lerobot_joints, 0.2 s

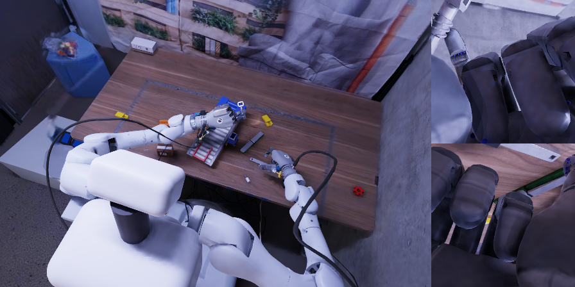R joints -84 -66 2 -116 -7 0 11, 461 -239 72, 7 46 -88, -99 17 1, 47, tips -54 -136 241, -50 -192 241, -19 -136 143, 4 -133 146, 21 -137 140. L joints 20 36 68 -87 101 19 37, 586 -88 213, 94 -29 -16, -7 -64 77, 14, tips -77 154 214, -77 177 215, -35 142 113, -14 142 110, 7 145 107. Camera -170 -242 1221, 48 18 -86, 34 -94 0
{"right_j1.pos": -84.4, "right_j2.pos": -65.9, "right_j3.pos": 1.9, "right_j4.pos": -116.0, "right_j5.pos": -7.1, "right_j6.pos": 0.2, "right_j7.pos": 10.7, "right_grip.pos": 49, "right_thumb_x.pos": -54.5, "right_thumb_y.pos": -135.6, "right_thumb_z.pos": 241.1, "right_index_x.pos": -50.0, "right_index_y.pos": -192.2, "right_index_z.pos": 241.3, "right_middle_x.pos": -18.9, "right_middle_y.pos": -135.5, "right_middle_z.pos": 143.5, "right_ring_x.pos": 4.3, "right_ring_y.pos": -132.6, "right_ring_z.pos": 146.3, "right_little_x.pos": 21.1, "right_little_y.pos": -136.9, "right_little_z.pos": 139.7, "left_j1.pos": 19.6, "left_j2.pos": 35.7, "left_j3.pos": 68.2, "left_j4.pos": -86.9, "left_j5.pos": 101.3, "left_j6.pos": 18.9, "left_j7.pos": 37.2, "left_grip.pos": 15, "left_thumb_x.pos": -76.9, "left_thumb_y.pos": 154.1, "left_thumb_z.pos": 213.6, "left_index_x.pos": -76.9, "left_index_y.pos": 177.2, "left_index_z.pos": 214.7, "left_middle_x.pos": -35.1, "left_middle_y.pos": 141.8, "left_middle_z.pos": 113.4, "left_ring_x.pos": -13.9, "left_ring_y.pos": 141.7, "left_ring_z.pos": 109.6, "left_little_x.pos": 7.1, "left_little_y.pos": 145.0, "left_little_z.pos": 107.1}

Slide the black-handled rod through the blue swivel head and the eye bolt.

{"right_j1.pos": -83.8, "right_j2.pos": -65.6, "right_j3.pos": 0.5, "right_j4.pos": -114.7, "right_j5.pos": -7.9, "right_j6.pos": 1.3, "right_j7.pos": 9.8, "right_grip.pos": 51, "right_thumb_x.pos": -54.1, "right_thumb_y.pos": -136.5, "right_thumb_z.pos": 241.0, "right_index_x.pos": -49.9, "right_index_y.pos": -192.0, "right_index_z.pos": 241.2, "right_middle_x.pos": -18.9, "right_middle_y.pos": -135.4, "right_middle_z.pos": 143.7, "right_ring_x.pos": 4.3, "right_ring_y.pos": -132.6, "right_ring_z.pos": 146.3, "right_little_x.pos": 21.1, "right_little_y.pos": -136.9, "right_little_z.pos": 139.7, "left_j1.pos": 19.6, "left_j2.pos": 35.7, "left_j3.pos": 68.2, "left_j4.pos": -86.9, "left_j5.pos": 101.3, "left_j6.pos": 18.9, "left_j7.pos": 37.2, "left_grip.pos": 0, "left_thumb_x.pos": -77.0, "left_thumb_y.pos": 154.0, "left_thumb_z.pos": 213.6, "left_index_x.pos": -77.0, "left_index_y.pos": 177.4, "left_index_z.pos": 214.8, "left_middle_x.pos": -35.1, "left_middle_y.pos": 141.7, "left_middle_z.pos": 113.6, "left_ring_x.pos": -13.9, "left_ring_y.pos": 141.7, "left_ring_z.pos": 109.6, "left_little_x.pos": 7.1, "left_little_y.pos": 145.0, "left_little_z.pos": 107.1}
